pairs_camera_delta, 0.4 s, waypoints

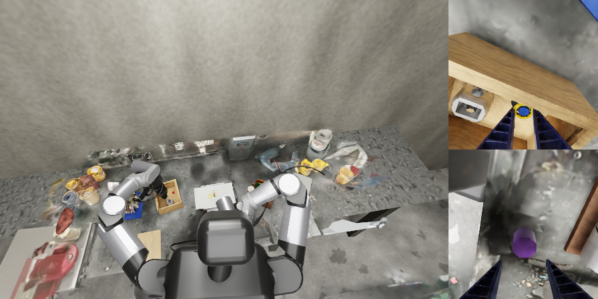R 39 420 1055, 2 63 78, -44 -70 57, 53. L -353 257 1218, 2 62 78, -74 -52 42, 23. Camera 1155, -1 -62 -78

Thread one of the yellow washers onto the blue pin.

R: rotation rx=+0.0 ry=+0.0 rz=+0.1 grip=+1 | L: position x=+0 y=+5 z=+6 grip=-6
